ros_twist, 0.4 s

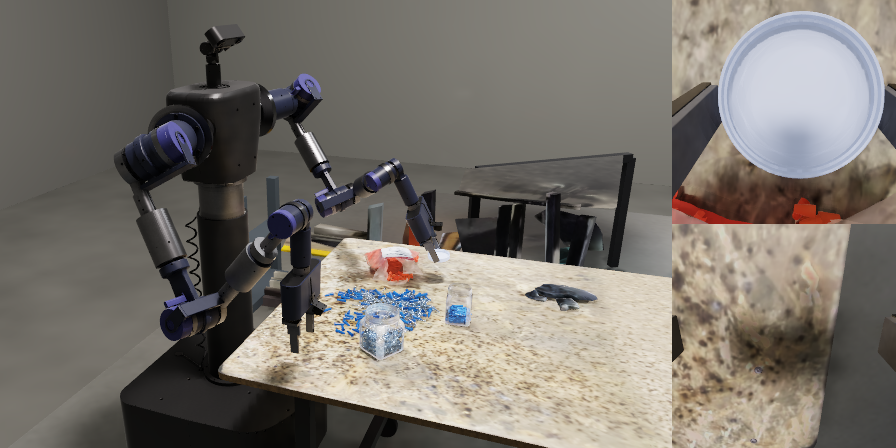R 415 -466 113, 0 0 -100, 3 -100 0, 90. L 595 189 95, 42 15 -90, 15 -98 -10, 69. Camera 937 -1677 874, -32 88 -34, 94 34 0

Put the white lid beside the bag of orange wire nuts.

right_twist: {linear: {x: 0.000, y: 0.000, z: 0.000}, angular: {x: 0.00, y: 0.00, z: 0.00}}
right_gripper: {position: 0.090}
left_twist: {linear: {x: -0.312, y: -0.018, z: 0.113}, angular: {x: 0.01, y: -0.04, z: 0.20}}
left_gripper: {position: 0.066}
